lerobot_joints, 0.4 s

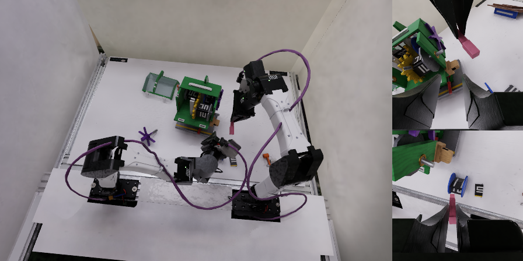R joints 17 91 96 -76 -13 16, 278 -169 228, 23 31 -92, 10 -95 -29, 11. L joints -85 102 62 34 -62 21, 196 -115 214, 92 -38 -5, -36 -81 -45, 36. Camera -161 -50 922, 47 3 -88, 10 -99 2
{"right_j1.pos": 16.7, "right_j2.pos": 90.8, "right_j3.pos": 95.9, "right_j4.pos": -76.5, "right_j5.pos": -13.1, "right_j6.pos": 15.7, "right_grip.pos": 12, "left_j1.pos": -85.4, "left_j2.pos": 101.9, "left_j3.pos": 61.7, "left_j4.pos": 33.5, "left_j5.pos": -62.0, "left_j6.pos": 20.8, "left_grip.pos": 42}

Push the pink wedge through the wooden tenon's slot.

{"right_j1.pos": 15.2, "right_j2.pos": 87.1, "right_j3.pos": 90.1, "right_j4.pos": -69.6, "right_j5.pos": -14.9, "right_j6.pos": 26.5, "right_grip.pos": 0, "left_j1.pos": -85.7, "left_j2.pos": 104.0, "left_j3.pos": 61.6, "left_j4.pos": 37.9, "left_j5.pos": -62.4, "left_j6.pos": 22.8, "left_grip.pos": 42}
